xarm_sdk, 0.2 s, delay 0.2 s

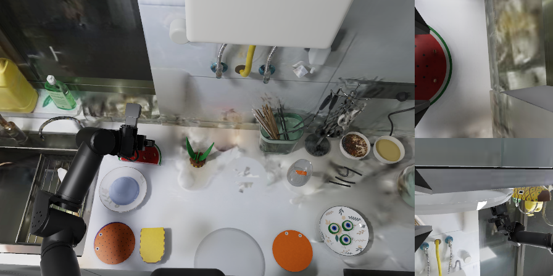R 122 -179 11, 82 50 26, -22 -13 97, 38. L 610 225 90, 43 -4 -90, -8 -100 1, 79. Camera 52 -26 1252, 45 0 -89, 5 -100 2
right.set_servo_cartesian([122.0, -178.9, 11.3, 75.1, 0.2, 121.4])
right.set_gripper_position(307)
left.set_servo_cartesian([610.0, 225.1, 89.6, 179.7, -25.9, -4.4])
left.set_gripper_position(630)

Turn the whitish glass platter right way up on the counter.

right.set_servo_cartesian([121.8, -178.7, 11.3, 75.1, 0.1, 121.4])
right.set_gripper_position(0)
left.set_servo_cartesian([612.4, 226.6, 90.6, 180.0, -25.9, -4.5])
left.set_gripper_position(622)
